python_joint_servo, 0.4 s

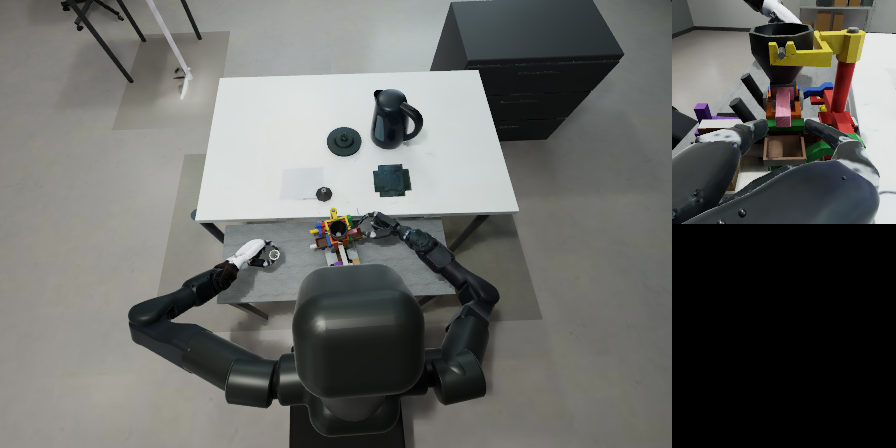R joints -37 -38 47 11 41 3 9, 466 -61 69, -21 94 -25, 98 22 -1, 30, tips -1 99 167, -3 151 182, -10 98 117, -31 99 119, -48 100 120. L joints -46 68 -86 -1 -20 -8 20, 392 259 10, -11 -62 -77, 96 -27 8, 35, tips -7 108 159, -6 168 168, 8 110 110, 33 113 109, 41 114 111. Camera 40 24 1092, 40 1 -92, -2 -100 -2
right.servo_j([-0.645, -0.659, 0.812, 0.185, 0.723, 0.061, 0.159])
right.gripper.move(0.030)
right.move_thumb(-0.001, 0.099, 0.167)
right.move_index(-0.003, 0.151, 0.182)
right.move_middle(-0.010, 0.098, 0.117)
right.move_ring(-0.031, 0.099, 0.119)
right.move_little(-0.048, 0.100, 0.120)
left.servo_j([-0.802, 1.191, -1.501, -0.015, -0.343, -0.138, 0.347])
left.gripper.move(0.035)
left.move_thumb(-0.007, 0.108, 0.159)
left.move_index(-0.006, 0.168, 0.168)
left.move_middle(0.008, 0.110, 0.110)
left.move_ring(0.033, 0.113, 0.109)
left.move_little(0.041, 0.114, 0.111)

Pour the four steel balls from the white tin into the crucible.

right.gripper.move(0.036)
right.move_thumb(-0.001, 0.100, 0.166)
right.move_index(-0.003, 0.150, 0.182)
left.servo_j([-0.905, 1.066, -1.409, 0.111, -0.313, -0.229, 0.141])
left.gripper.move(0.000)
left.move_index(-0.006, 0.168, 0.167)
